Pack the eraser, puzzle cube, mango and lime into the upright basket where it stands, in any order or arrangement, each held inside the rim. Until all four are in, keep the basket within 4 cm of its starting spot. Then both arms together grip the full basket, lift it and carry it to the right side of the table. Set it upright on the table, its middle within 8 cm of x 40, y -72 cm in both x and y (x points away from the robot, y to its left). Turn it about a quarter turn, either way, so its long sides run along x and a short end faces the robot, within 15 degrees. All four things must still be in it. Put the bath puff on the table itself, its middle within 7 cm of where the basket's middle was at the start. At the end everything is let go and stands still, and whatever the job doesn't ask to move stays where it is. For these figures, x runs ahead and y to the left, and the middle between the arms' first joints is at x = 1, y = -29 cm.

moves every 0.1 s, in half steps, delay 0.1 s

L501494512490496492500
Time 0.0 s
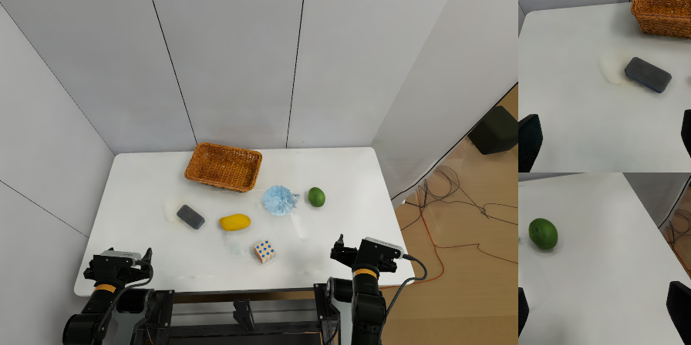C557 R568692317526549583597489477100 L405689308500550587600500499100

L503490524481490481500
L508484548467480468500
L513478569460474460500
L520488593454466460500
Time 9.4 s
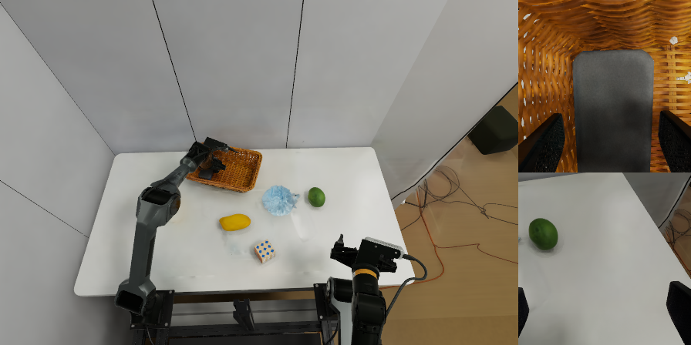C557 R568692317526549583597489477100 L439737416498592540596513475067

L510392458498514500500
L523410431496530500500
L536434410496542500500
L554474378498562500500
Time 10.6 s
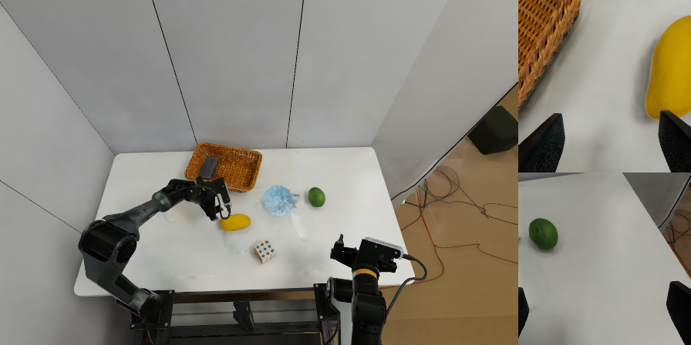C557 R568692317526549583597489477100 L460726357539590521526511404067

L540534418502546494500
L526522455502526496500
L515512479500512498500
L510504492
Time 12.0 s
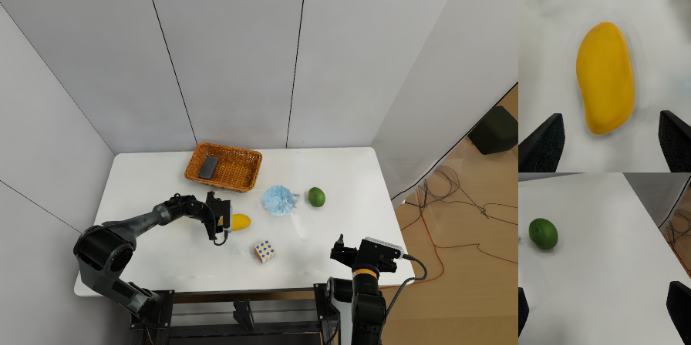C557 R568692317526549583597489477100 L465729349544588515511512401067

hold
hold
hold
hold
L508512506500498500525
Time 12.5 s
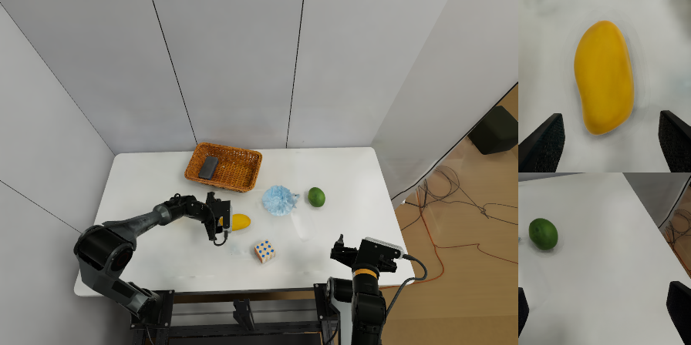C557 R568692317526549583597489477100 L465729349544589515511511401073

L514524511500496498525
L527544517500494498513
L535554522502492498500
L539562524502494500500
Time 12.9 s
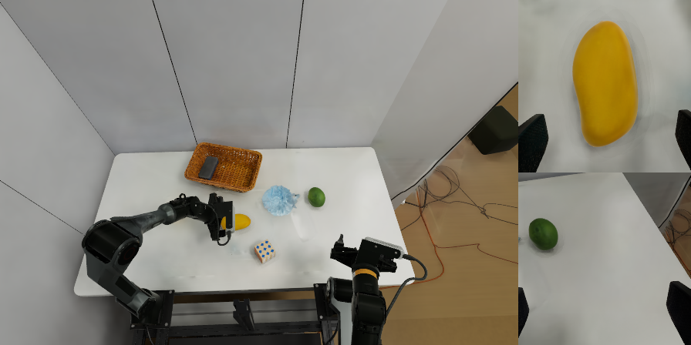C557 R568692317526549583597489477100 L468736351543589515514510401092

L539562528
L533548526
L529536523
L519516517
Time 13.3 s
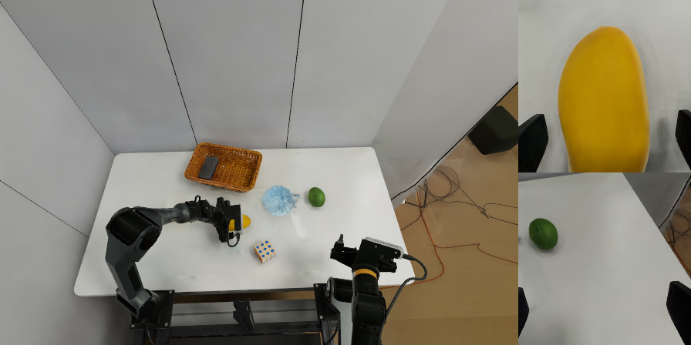C557 R568692317526549583597489477100 L472746353542589516516510402092

L513502513
L510494510
L510492508
L510492508
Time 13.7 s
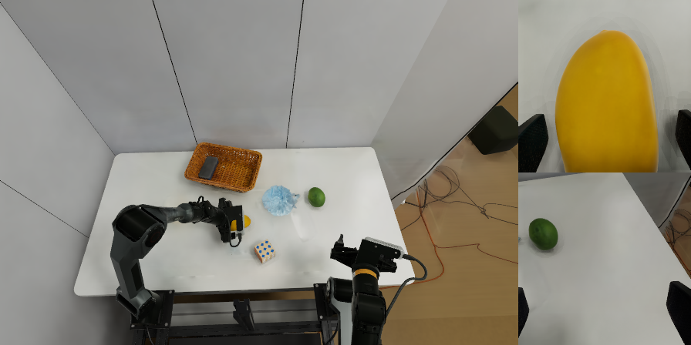C557 R568692317526549583597489477100 L473747354543589517515511402092

L508494506
L504496502
hold
hold
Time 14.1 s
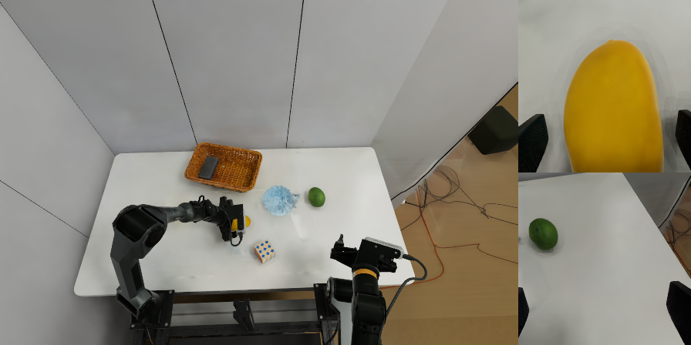C557 R568692317526549583597489477100 L474747355543589517515512402092

hold
L500500500500500498460
L500500500500500498460
L498500500500500500460
L496500500500500500460
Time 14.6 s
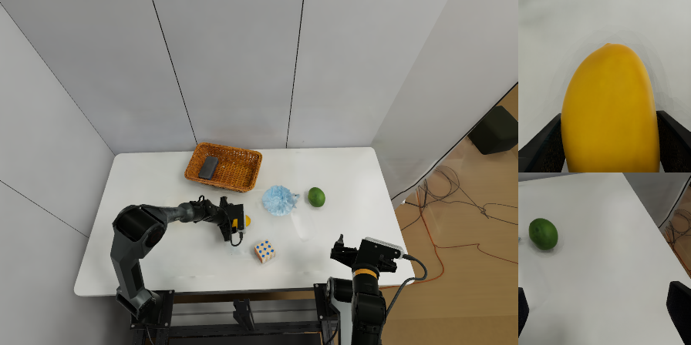C557 R568692317526549583597489477100 L474747355544588517515512402058

L496500500500498500460
L496500500500500500460
L496502500500500500460
L498502498
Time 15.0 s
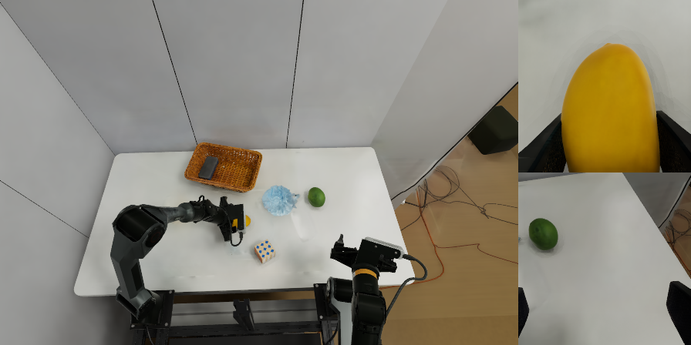C557 R568692317526549583597489477100 L474747355544588517515512402057

L498502498
hold
hold
R499494514492498500500 L498480498
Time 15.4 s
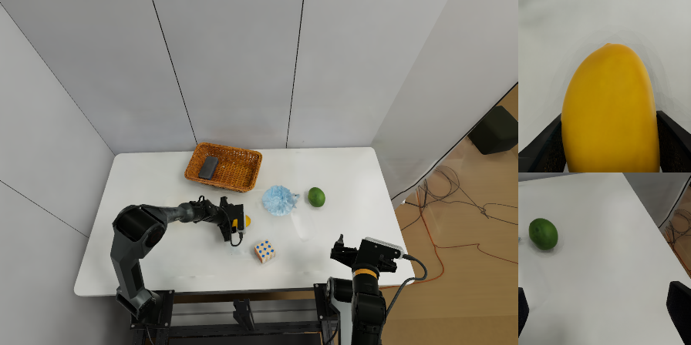C557 R568692317526549583597489477100 L474747355544588517515512402057

R497486528484494499500 L498458498
R493480558472488499500 L498412500
R490472584466484498500 L502374500498498500490
R485482609462480496500 L499356514500492500490
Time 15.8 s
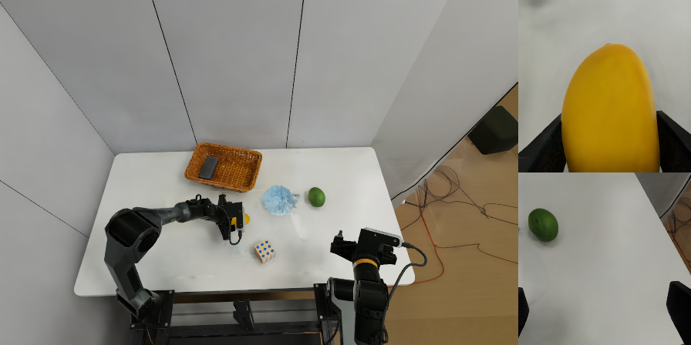C557 R567691326521564574598486485100 L474733355544588518515513402057

R482494625460478496500 L493354526502484502490
R476518637458478494500 L482388553506468504490
R473536643456480492500 L473416575508456504490
R466560641458478492500 L461454608512438507490
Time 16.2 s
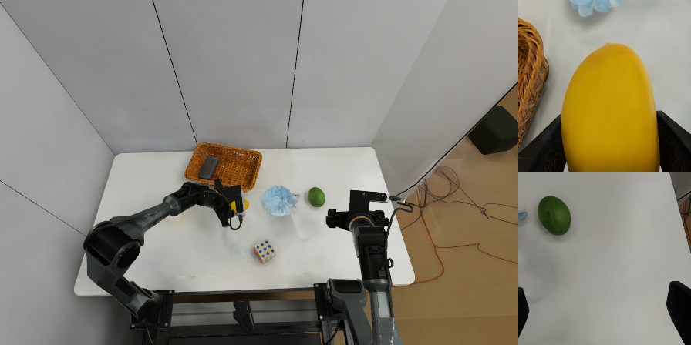C557 R563694347514581557598482501100 L472716364539588528532516407057

R462578636460478492500 L454476634514424507490
R460596622464480492500 L445498654516412511490
R457608612464480492500 L443506662515406513490
R458612594468480493500 L441514661515406515490
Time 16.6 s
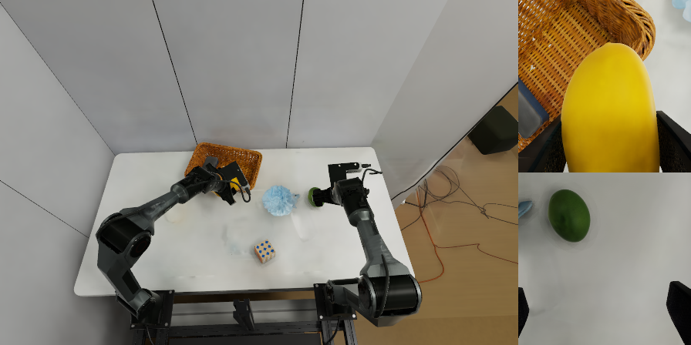C557 R556711365512592537597481516100 L464717387515587548568525432057

R460614582470480493500 L439518657513406517490
R469596561478484493500 L444538632511420515490
R476576545484488493500 L451556606509434514490
R487542525492492496500 L465584570506454510490
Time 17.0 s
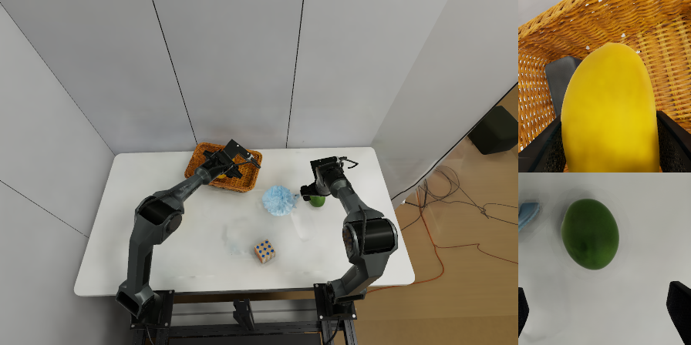C557 R551727374512596525595481526100 L457726408487584552588534466057

R493518516 L474604547504470508490
R498504510 L483592525504482504490
R500500510 L489570520506490502490
R500500508 L497530518508496500490
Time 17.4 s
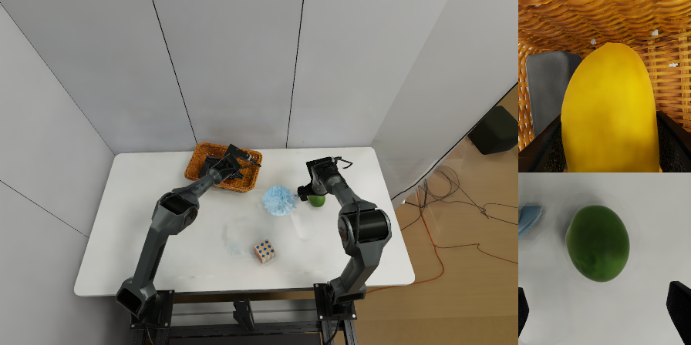C557 R550728375512596524595481527100 L455742411479584550589537475057

R502500506 L499504516508498500490
R502500504 L500500510
R500500504 L498500508
L498500508
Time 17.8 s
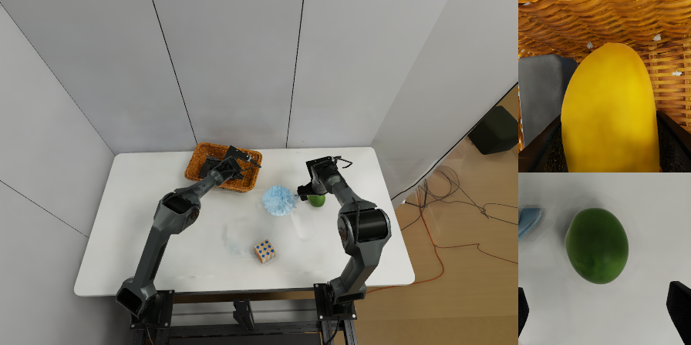C557 R550728375513596525594481527100 L455742412479584551590537476057

L500500508
L500500506
L500500504
hold
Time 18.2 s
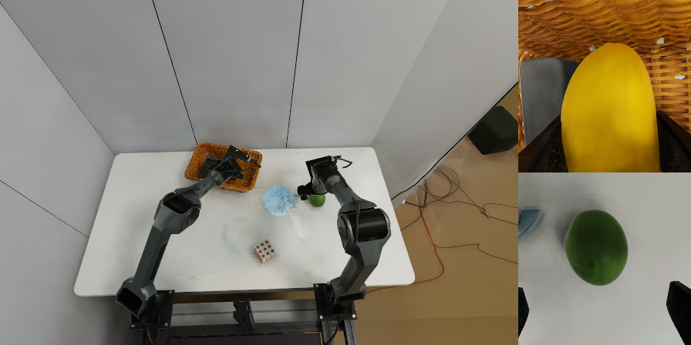C557 R550728375513596525594480527100 L454742412478583552589538476057

hold
hold
R502514504500492500500 L500500500500500498514
R504526510500486500500 L500500500500500498514
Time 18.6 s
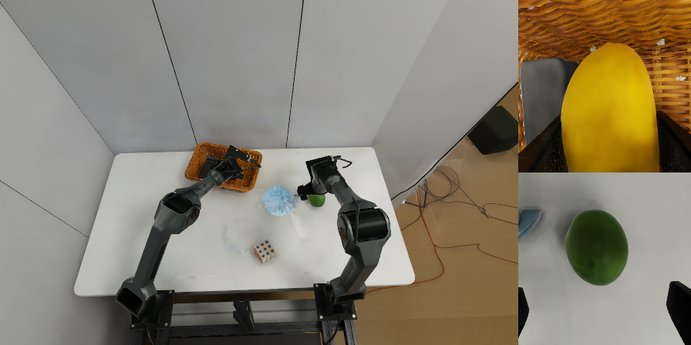C557 R550729376513596525594480528100 L454742412478583552589538476058

R505550516500478500500 L506476490500500500512
R509568516498474500500 L509450480
R511578515498482500500 L508414466498500498500
R511580513498490500500 L508386454498502498500
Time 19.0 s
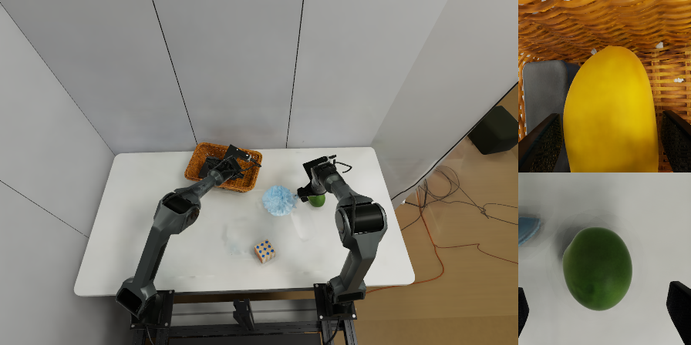C557 R551739380509596527588479542100 L455735411480582553590537477070

R508566508 L501392428498508494500
R510554504 L492410408496512490500
R508532498 L484434375495516484500
R508516496 L486444361495520478500
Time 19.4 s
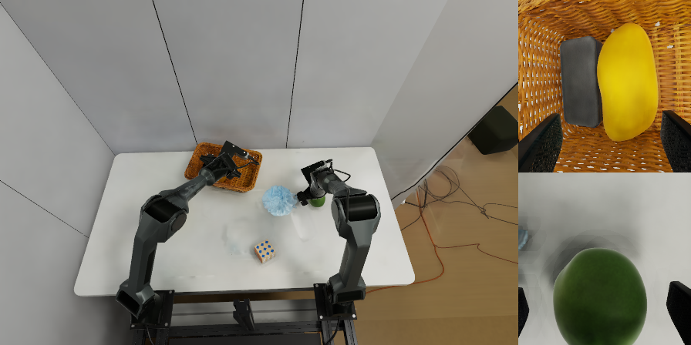C557 R551746382509596528587479544100 L452721396487585552591531472070

R506508492 L489448349497522474500
R506506492 L489446347497524472500
R506506492 L489446345497524472500
R506506490 L489446345495524474500
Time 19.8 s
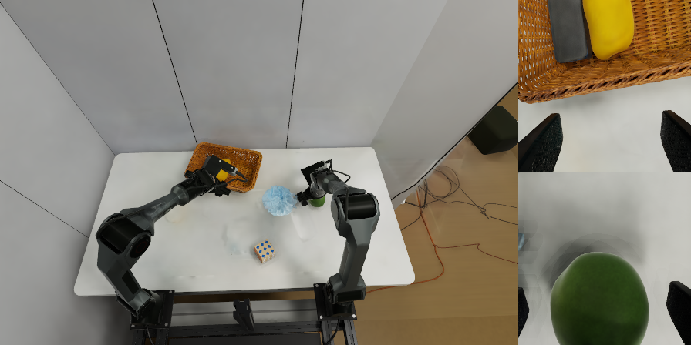C557 R551746382509596528588479544100 L448714374502586551591519463070

R506504492 L489448345495524474500
R504504494 L487450343493524474500
L487454349493524476500
L487458355493522478500
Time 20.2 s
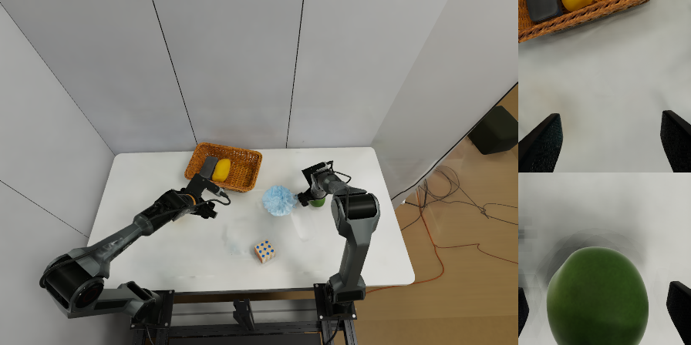C557 R552747381509596527588480542100 L446705350521585548588505453070

L487470379491518484500
L490478401491516488500
L495490438492510494500
L498498464494508498500
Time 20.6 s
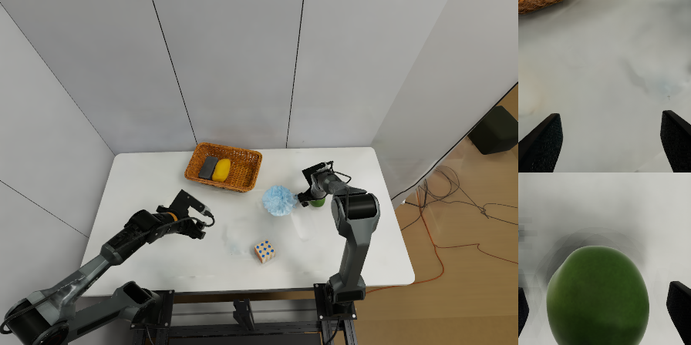C557 R552747381509596527588480542100 L444699335532584544584496447070

L501504480496506500500
L501504484
L501504486
L499504486
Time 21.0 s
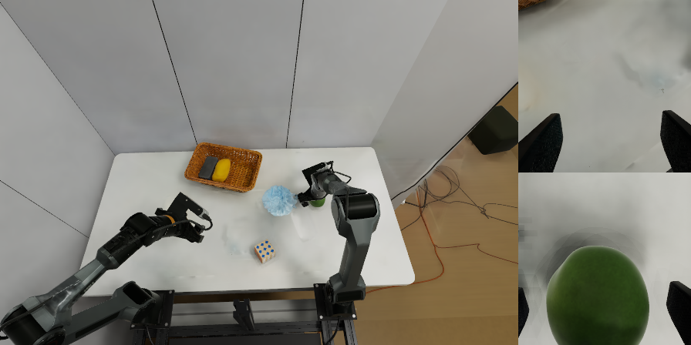C557 R552747381509596527588480542100 L444699334532584543584496446070

L501504488
L500502492
hold
hold
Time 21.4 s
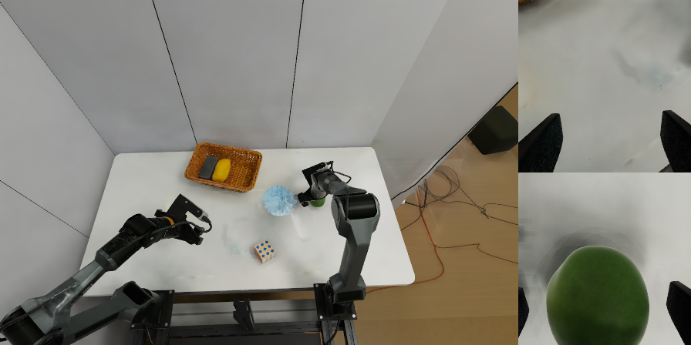C557 R552747381509596527588480542100 L443700333533585542583495445070

hold
hold
R500500500500500500460
R500500500500500500460
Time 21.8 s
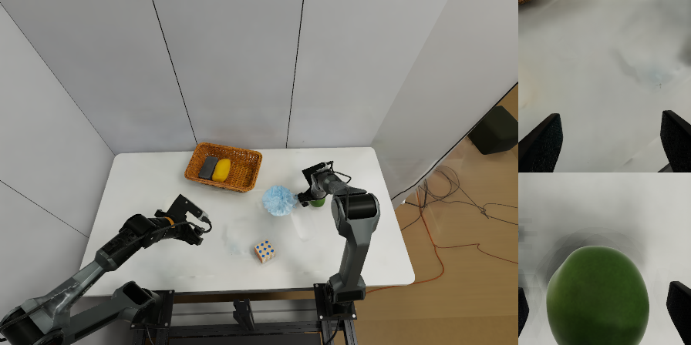C557 R552747381509596527588480542077 L444700333533585542583495445070

R500500500500500500460
R500500500500500500460
R500500500500500500460
R500500500500500500460
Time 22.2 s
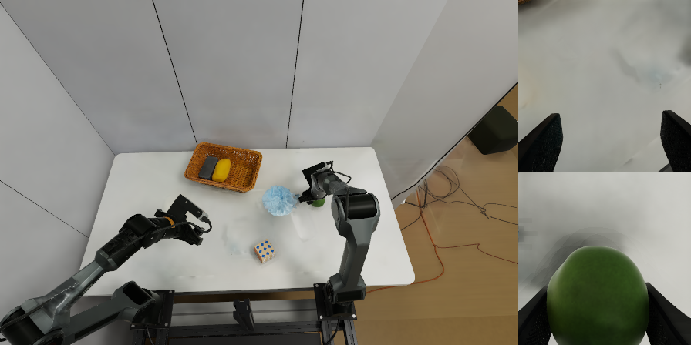C557 R552747381509596527588480542060 L444700333533585542583495445070

R500500500500500500460
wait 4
R498468500
R494438502500498500490
R478398509500492498490
R459370518504486498490
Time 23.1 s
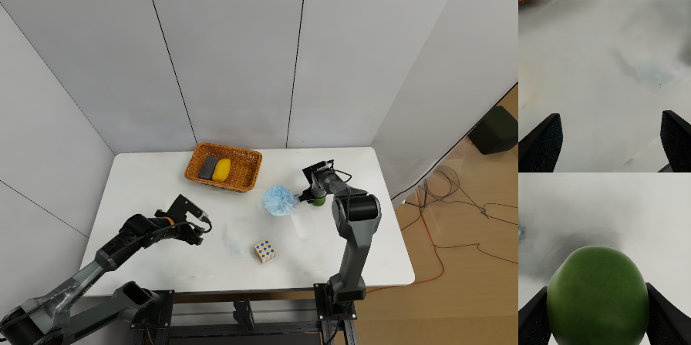C557 R552741381509596527588479543060 L444700333533585542583495445070

R418378534506472496490
R386398545508460494490
R355426557510450492490
R343446563512444491490
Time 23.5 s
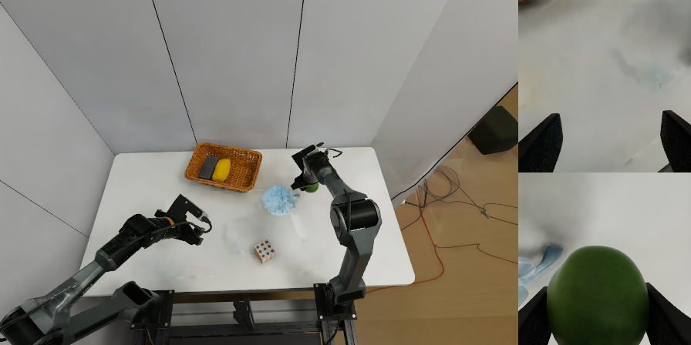C557 R533723391505594535576474560060 L444700333533585542583495445070

R339462565513440489490
R339466567513440489490
R339464567514440491490
R339462567516440491490
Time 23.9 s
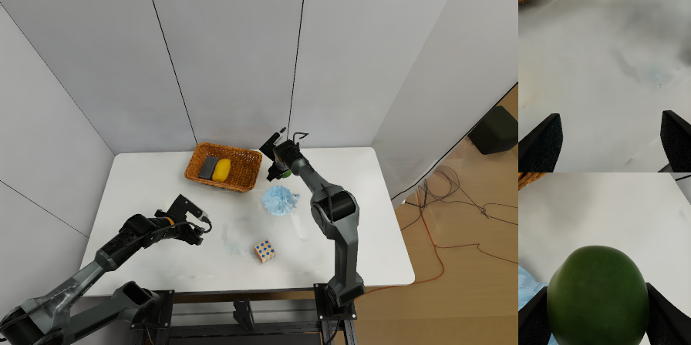C557 R506719403496590543551465579060 L444700333533585542583495445070

R345472563516440493490
R347482559516442495490
R376516544510454496490
R402544532508464496490
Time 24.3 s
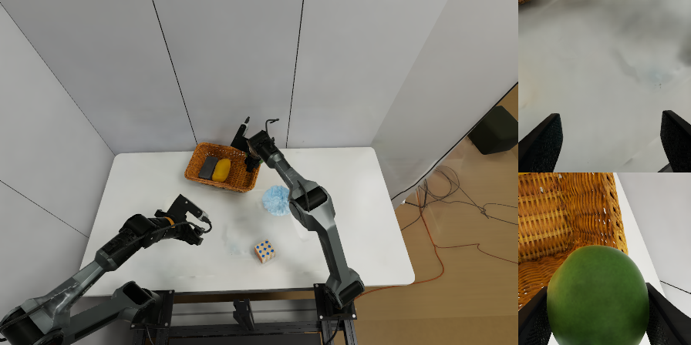C557 R485718413486587548527457586060 L444700333533585542583495445070

R437588517504476498490
R457616510502484500490
R474604509504492502490
R480586505502496502490
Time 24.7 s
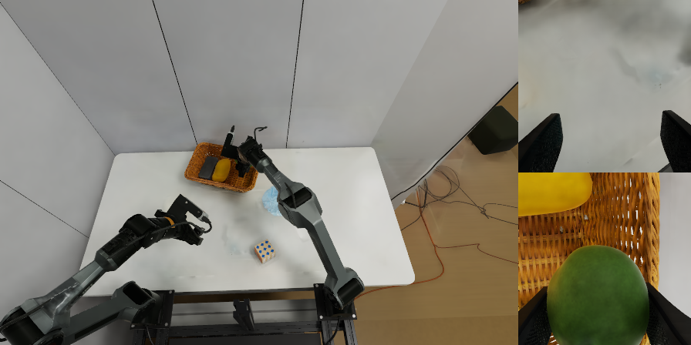C557 R478737415482587546517457588060 L444700333533585542583495445070

R486542503
R488506505504498504490
R490494502
R492496500
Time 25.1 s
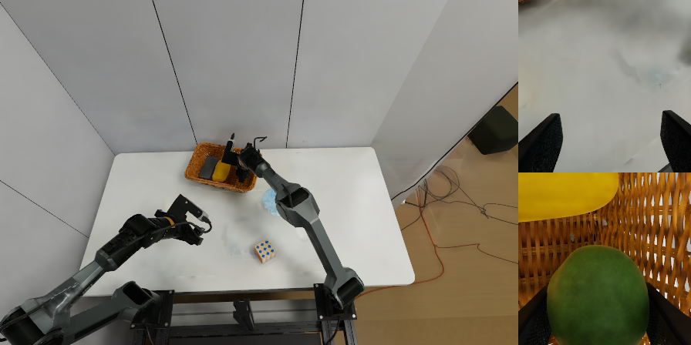C557 R477742415482586547517456588059 L444700333533585542583495445070

R492496498
R492496496
R494496498
R496496498
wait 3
R500498500500500500514
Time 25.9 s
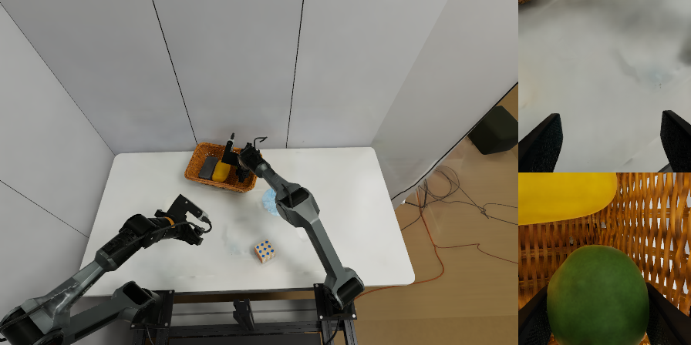C557 R477742416481586547517456588060 L444700333533585542583495445070

R500498500500500500514
R500498500500500500512
R500496502
R500496502
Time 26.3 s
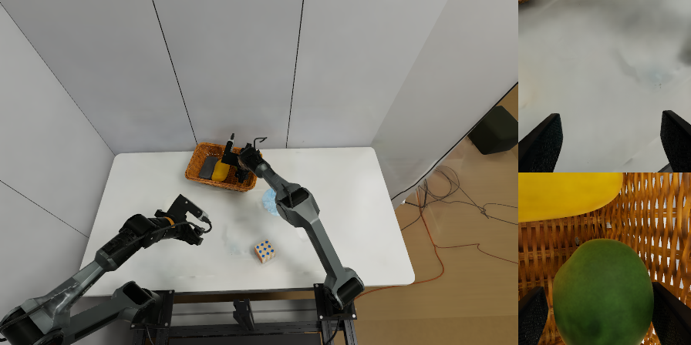C557 R477743415481586547517456588072 L444700333533585542583495445070

R500496502
R500496502
R502470494
R507444486
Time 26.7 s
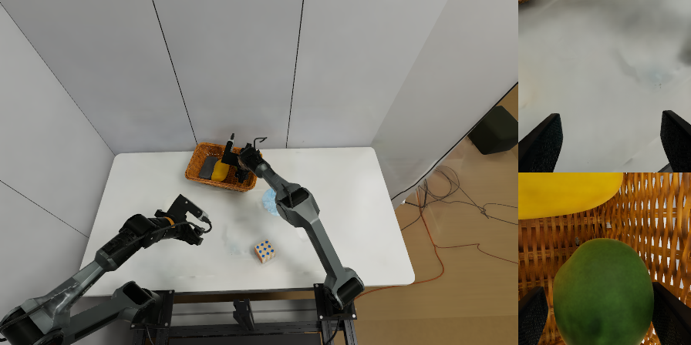C557 R477741415481586547517456588072 L444700333533585542583495445070

R512408466498504500500
R514386451496508502500
R522404419490516504500
R527428395486524505500
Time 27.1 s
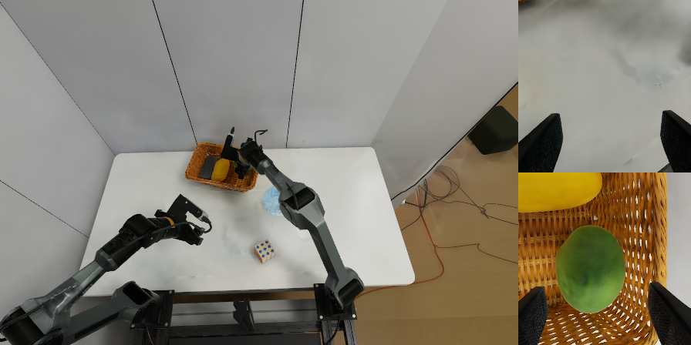C557 R479723407481586547522457588072 L444700333533585542583495445070

R536466366482532509500
R541490348480538509500
R543502340479540513500
R539502342483542515500
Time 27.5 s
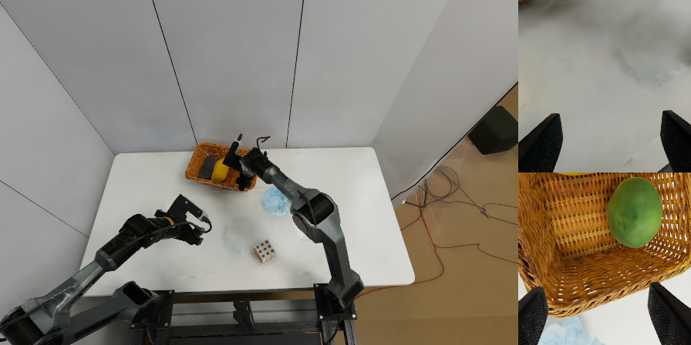C557 R485720385486591540538468587072 L444700333533585542583495445070

R537502344485542517500
R537502346487542519500
R537502346487542519500
R539502344489542522500
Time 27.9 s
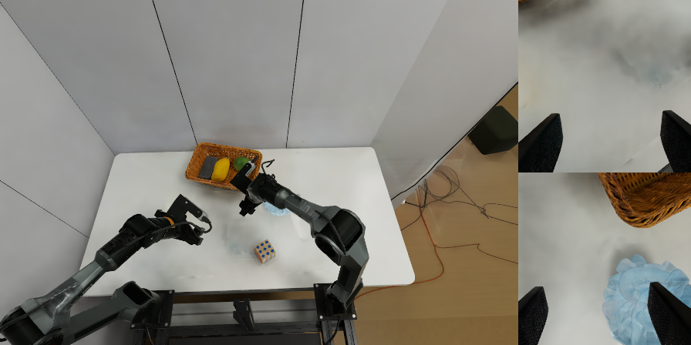C557 R492720354486593535562481576072 L444700333533585542583495445070

R539506344489544522500
R539512344489544522500
R534530361491540520500
R530546379493536518500
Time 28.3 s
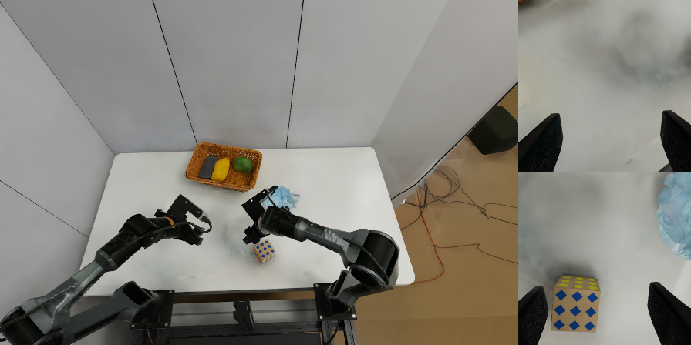C557 R499722329484593533579492561072 L444700333533585542583495445070

R520558417495526514500
R512560447498518510500
R505538476500508506500
R502520490
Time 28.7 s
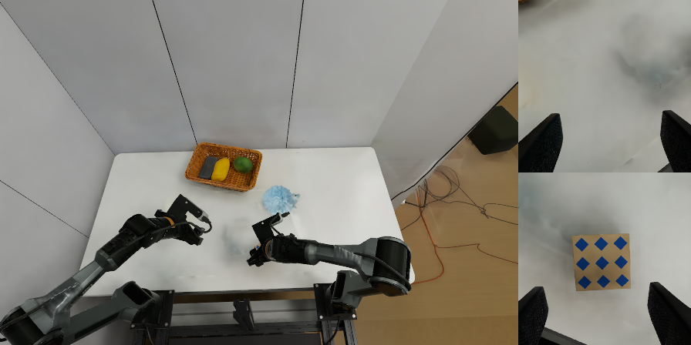C557 R501729320483593533585497552072 L444700333533585542583495445070

R500510498
R502508498
R504508498
R504508500
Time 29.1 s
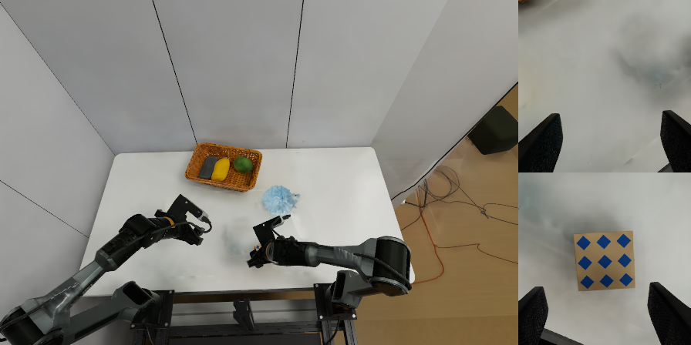C557 R501729320482593533585498553072 L444700333533585542583495445070

R504506500
R502506500
R502504500
hold
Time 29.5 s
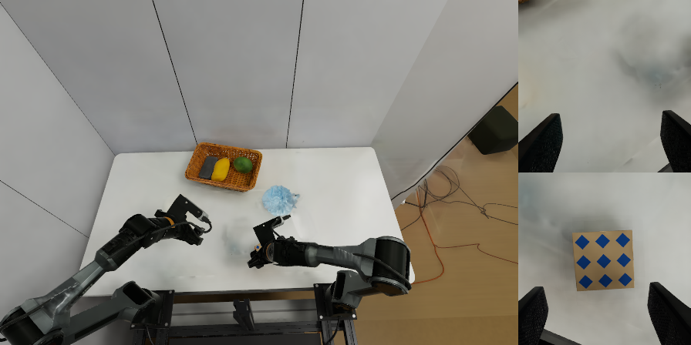C557 R501730320482593533585497553072 L444700333533585542583495445070

hold
hold
R500520506500500500516
R499538514500498500516
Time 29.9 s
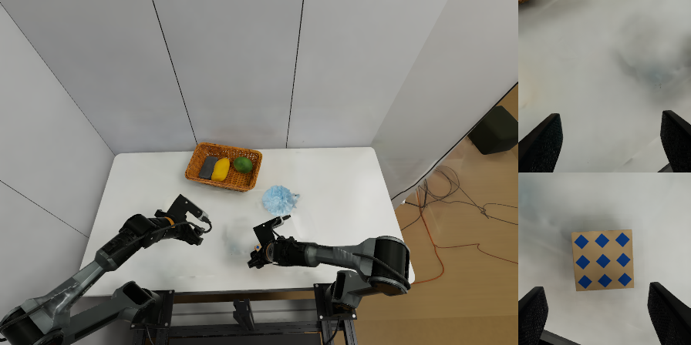C557 R501732320483593533584497553083 L444700333533585542583495445070

R495564522500496500509
R491580530
R487574527
R485562523
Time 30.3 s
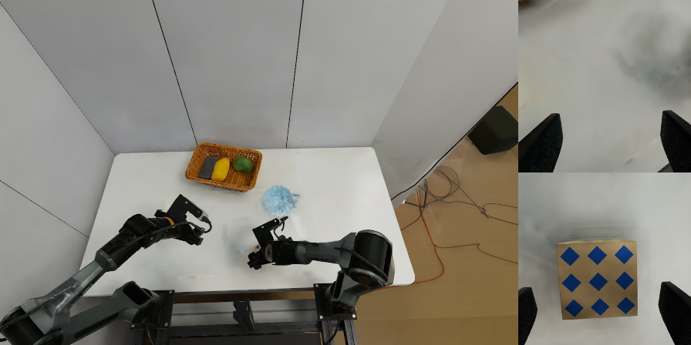C557 R501743323483593533584496555088 L444700333533585542583495445070

R489534514
R494514508
R500502504
hold
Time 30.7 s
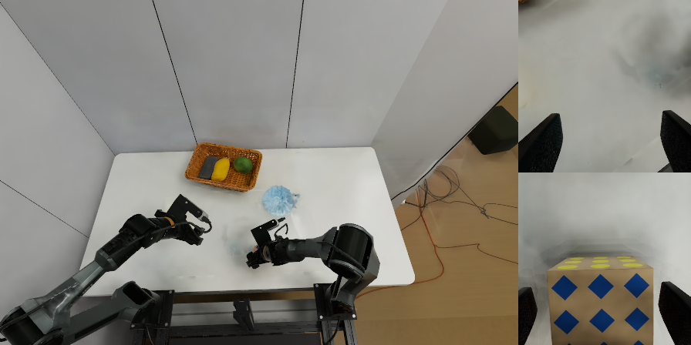C557 R499747325482593533583497555088 L444700333533585542583495445070

hold
hold
hold
hold
